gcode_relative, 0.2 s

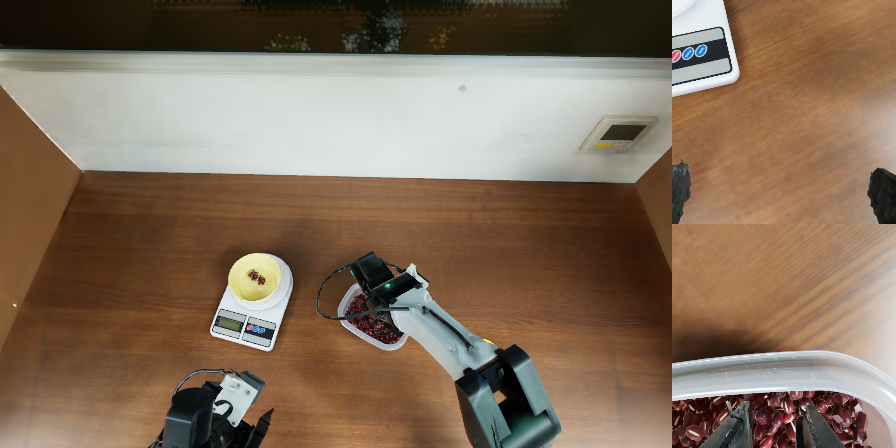R 349 -89 61, 23 -15 -96, -63 -78 -3, 18. L 146 188 136, 56 -30 -77, -47 -88 1, 90. Camera 67 19 941, 50 2 -87, 4 -100 0

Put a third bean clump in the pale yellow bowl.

T1 G91 G1 X0.3 Y-0.2 Z0.0 A0.0 B0.0 C0.0 S17.2
T2 G91 G1 X0.0 Y0.0 Z0.0 A0.0 B0.0 C0.0 S90.4
